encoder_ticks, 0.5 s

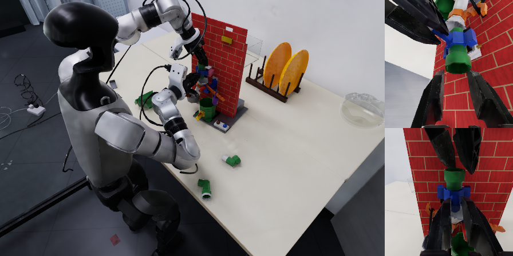R joints -49 -26 53 -24 48 19 -66, 353 20 197, 97 21 6, 21 -98 0, 11. L joints -132 18 -112 70 75 -75 37, 391 22 234, 40 -30 -87, 56 83 -2, 27. Camera -118 -534 683, 44 54 -72, 77 -64 0
1485,1755,2654,1779,2593,2261,1299,11,552,2258,777,2842,2904,1195,2471,27

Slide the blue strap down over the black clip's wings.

1487,1755,2655,1780,2589,2254,1301,0,550,2262,785,2830,2896,1196,2450,42
